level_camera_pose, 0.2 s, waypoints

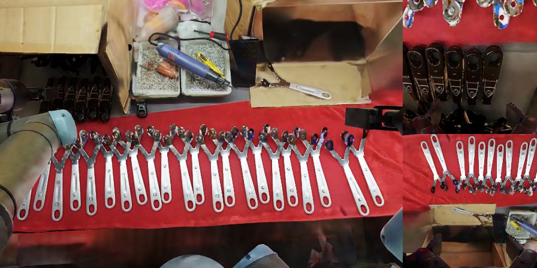R 290 475 219, 2 88 47, -100 1 1, 88. L -444 785 429, 8 85 51, -100 8 1, 87. Camera 892, 0 93 36, 100 0 0
R572619305502588547400501501088 L389696357508585551400508501087

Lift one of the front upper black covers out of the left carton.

L380705367513586550401514502088
